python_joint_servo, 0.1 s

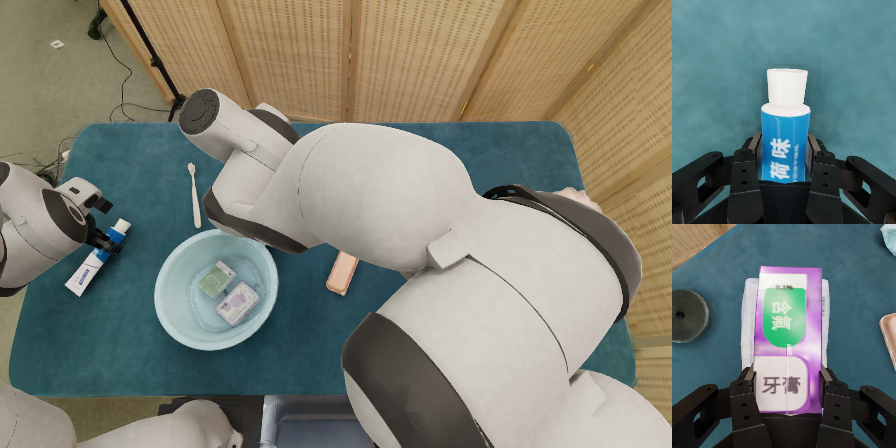R joints 32 26 6 -108 -29 135 51, 537 109 141, 24 -19 -95, -62 -79 0, 46. L joints 22 23 11 -138 -12 160 28, 404 533 19, 0 0 -100, -48 -88 0, 37. Camera 140 -24 854, 37 1 -93, 3 -100 0
right.servo_j([0.566, 0.451, 0.108, -1.893, -0.506, 2.351, 0.898])
right.gripper.move(0.046)
left.servo_j([0.386, 0.402, 0.192, -2.402, -0.217, 2.789, 0.484])
left.gripper.move(0.037)

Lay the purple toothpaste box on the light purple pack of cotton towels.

right.servo_j([0.582, 0.509, 0.079, -1.861, -0.565, 2.387, 0.934])
right.gripper.move(0.006)
left.servo_j([0.376, 0.377, 0.204, -2.412, -0.206, 2.772, 0.473])
left.gripper.move(0.000)
